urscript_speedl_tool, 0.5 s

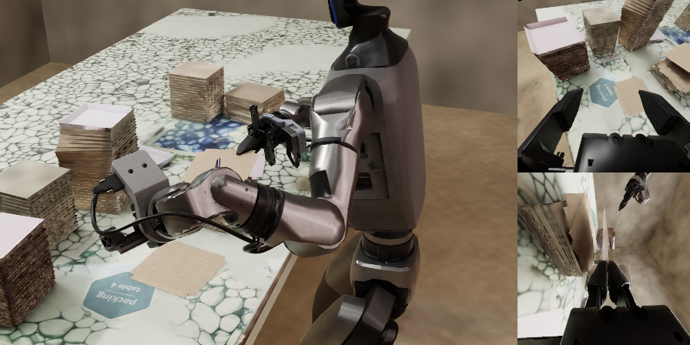R -33 531 1080, -57 12 -81, -12 -99 -7, 0. L -169 473 733, -53 57 63, 74 -5 67, 82. Camera 620, 0 47 88, 100 0 0

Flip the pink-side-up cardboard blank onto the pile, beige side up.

speedl(in_tool([0.007, 0.003, 0.033, 0.02, 0.22, -0.11]), a=5) # right
rq_move(255) # right
speedl(in_tool([0.000, 0.000, 0.000, 0.00, 0.00, 0.00]), a=5) # left
rq_move(0) # left
